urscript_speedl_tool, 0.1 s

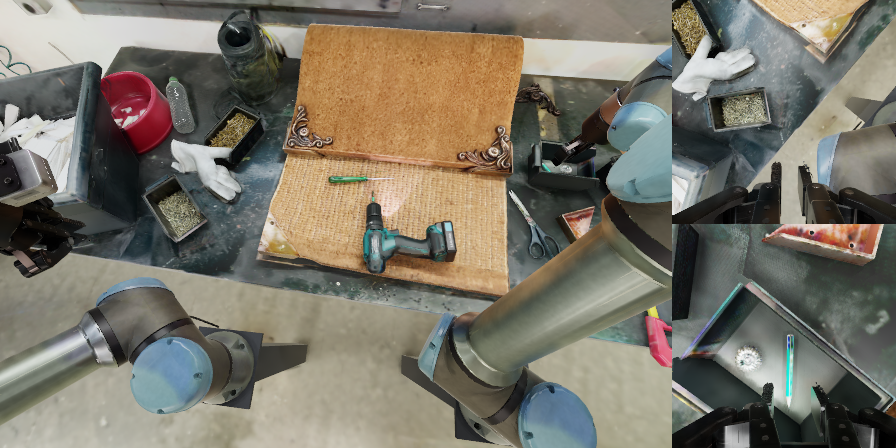R 563 696 452, -3 100 5, -90 0 -44, 34. L -397 373 143, -15 97 19, 47 24 -85, 16. Camera 767, -5 93 37, 100 6 0

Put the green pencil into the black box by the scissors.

speedl(in_tool([-0.009, -0.001, -0.174, 0.00, 0.00, 0.00]), a=5) # right
rq_move(39) # right
speedl(in_tool([0.000, 0.000, 0.000, 0.00, 0.00, 0.00]), a=5) # left
rq_move(209) # left
